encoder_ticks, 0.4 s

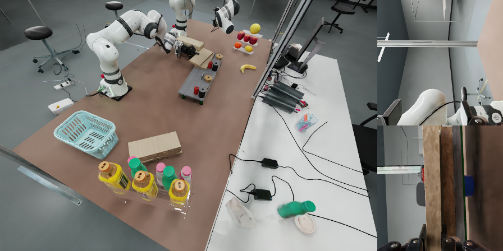R joints 70 67 17 -71 -103 88 -135, 368 155 107, 99 -7 -8, -8 0 -100, 18. L joints -52 33 25 -95 25 44 -57, 362 456 352, -68 73 -5, 3 -3 -100, 74. Camera 857 -1146 874, -21 55 -81, 89 44 7
2845,2807,2243,1235,874,3047,516,18,1461,2421,2327,972,2335,2552,1399,74

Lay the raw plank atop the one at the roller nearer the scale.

2848,2806,2241,1234,874,3046,518,46,1461,2421,2327,972,2335,2552,1399,74
